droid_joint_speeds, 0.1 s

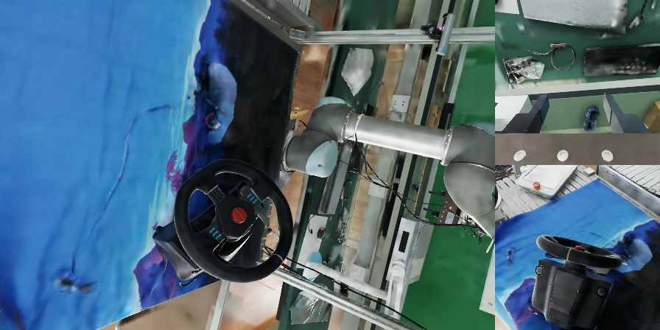R joints 155 -85 61 -80 -83 161, -584 107 395, -26 -2 -97, -8 -100 4, 65. Camera 989 -45 577, -81 10 -58, -59 -18 79

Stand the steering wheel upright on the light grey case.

[-0.49, -0.43, 0.23, 0.44, 0.08, -0.66, 0.40]
